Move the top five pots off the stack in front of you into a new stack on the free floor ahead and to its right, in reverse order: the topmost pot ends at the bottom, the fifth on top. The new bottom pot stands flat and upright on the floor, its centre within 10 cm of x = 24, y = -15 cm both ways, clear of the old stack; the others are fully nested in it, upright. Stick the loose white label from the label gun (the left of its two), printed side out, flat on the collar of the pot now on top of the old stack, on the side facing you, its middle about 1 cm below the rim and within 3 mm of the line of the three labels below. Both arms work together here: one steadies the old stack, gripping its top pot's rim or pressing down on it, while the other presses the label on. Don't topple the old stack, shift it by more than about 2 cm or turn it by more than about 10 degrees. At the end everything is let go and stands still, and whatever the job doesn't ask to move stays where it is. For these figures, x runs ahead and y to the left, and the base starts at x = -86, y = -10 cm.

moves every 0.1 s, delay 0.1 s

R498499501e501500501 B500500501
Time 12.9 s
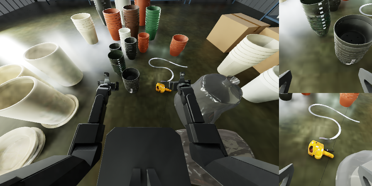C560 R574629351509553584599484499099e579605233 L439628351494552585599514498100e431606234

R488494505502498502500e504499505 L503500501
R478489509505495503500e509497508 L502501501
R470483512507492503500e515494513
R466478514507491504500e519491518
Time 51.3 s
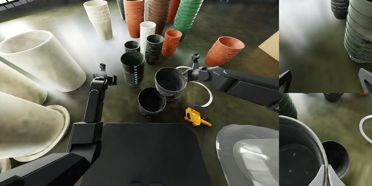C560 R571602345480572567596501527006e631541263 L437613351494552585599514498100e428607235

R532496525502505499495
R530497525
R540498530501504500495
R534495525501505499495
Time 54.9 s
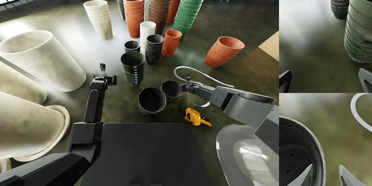C560 R598663363485570569597499522041e602569281 L437613351494552585599514498100e428607235

R494503500
R494480499
R496456497
R483442488503497503500
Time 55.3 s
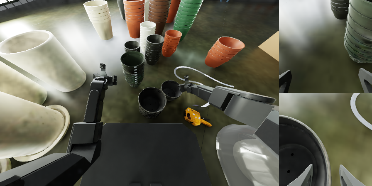C560 R595661362487573567598498521041e605568280 L437613351494552585599514499100e428607235

R479445481503499502500
R458451475502496504500
R448456471501495505500
R449459467500496505500
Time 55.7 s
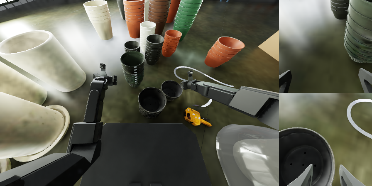C560 R589643356489572569598496520041e620558270 L437613351494552585599514498100e428607235

R459456468501497503500
R464458468502498502500
R462461467502498502500
R460473468500497503500
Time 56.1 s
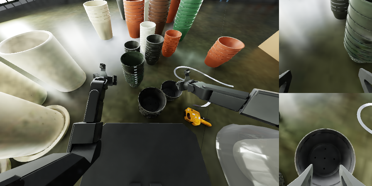C560 R573629344487571569598498520041e625555266 L437613351494552585599514498100e428607235

R465480471501497502500
R472485473
R478493479499497502500
R474496480499497502500
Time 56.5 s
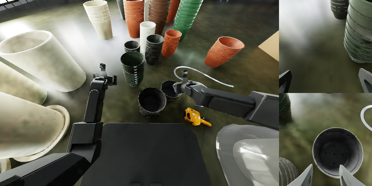C560 R562622335487570570598498520041e624556265 L437613351494552585599514498100e428607235

R472497478
R461499472499496503500
R467499477499496504500
R479498483
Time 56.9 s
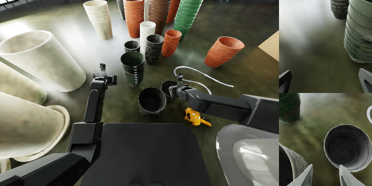C560 R552621327485571569598499522041e621561267 L437613351494552585599514498100e428607235

R484498486
R480500485
R481500486499497502500
R486499488
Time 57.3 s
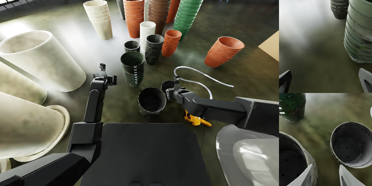C560 R548621323486570570598499521041e619563268 L437613351494552585599514498100e428607235

R489498491
R488499491
R488499491
R489499491
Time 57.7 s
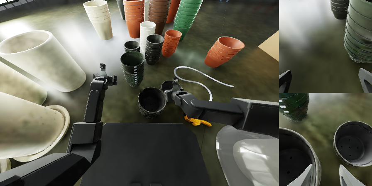C560 R545621321485570570598499522041e617565269 L437613351494552585599514498100e428607235

R490499491
R491499493
R493499495
R496498496
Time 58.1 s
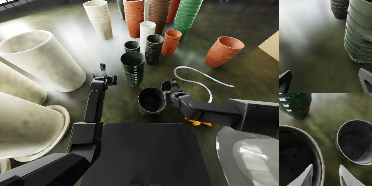C560 R543622319485570569597499522041e616566269 L437613351494552585599514498100e428607235

R497498497
R497498497
R497498497
R498499497
R499500499
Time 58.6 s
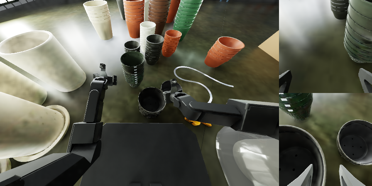C560 R542621319484570569597500523041e616566269 L437613351494552585599514498100e428607235

R500500499
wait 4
R498511506
R496522511
R500530511
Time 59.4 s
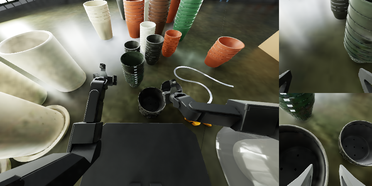C560 R541623319482570569597500525041e615567269 L437613351494552585599514498100e428607235

R504530508500503498500
R507519506500503498500
R505510505
R503502506500502500460
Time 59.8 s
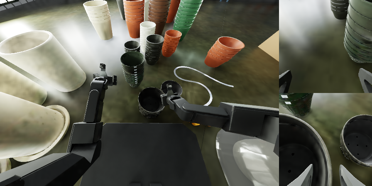C560 R540632320484571569597499524041e612572268 L437613351494552585599514498100e428607235

R503501506500502500460
R503501505500502500474
R502501505500501500494
R503502504500501500495
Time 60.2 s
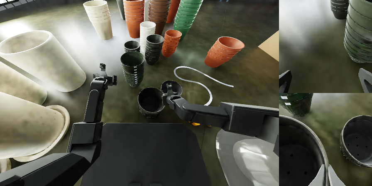C560 R540632320484570569597499524006e612572268 L437613351494552585599514498100e428607235

R503502504500501499495
R504492504
R503481505
R502462504
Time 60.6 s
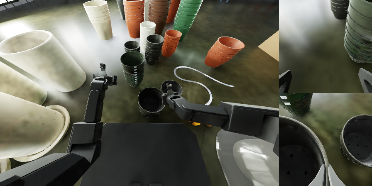C560 R541631321484572568597500523005e612571269 L437613351494552585599514498100e428607235

R499446502
R498435502504498502495
R499437501503498502495
R498460498502497501495
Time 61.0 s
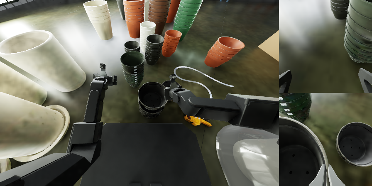C560 R541614322486573567598499520005e614564274 L437613351494552585599514498100e428607235

R499480498503497501495
R503495496
R505497496
R504497496
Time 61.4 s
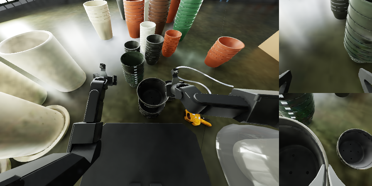C560 R540607323484571569598500522005e615559276 L437613351494552585599514498100e428607235

R504497496
R502497498
R501498499
hold
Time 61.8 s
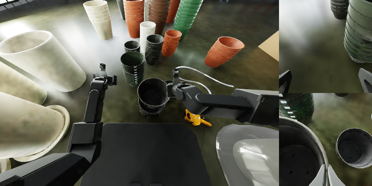C560 R541607322485571569597500522005e615559276 L437613351494552585599514498100e428607235

hold
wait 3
R512500509
R524500519
R539500528500504499495
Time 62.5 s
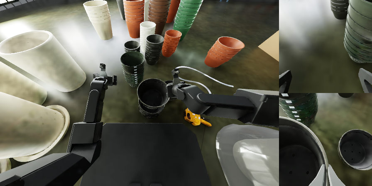C560 R541606322480571568596501527005e617558274 L437613351494552585599514499100e428607235

R532501524501505498495
R527500522501504498495
R525501523
R537500529501503499495
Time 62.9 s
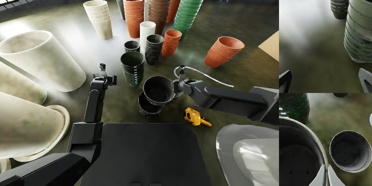C560 R550607329481571567596501527005e624553269 L437613351494552585599514498100e428607235

R534499526502505498495
R532497526501505498495
R527497526
R537495532502503499495
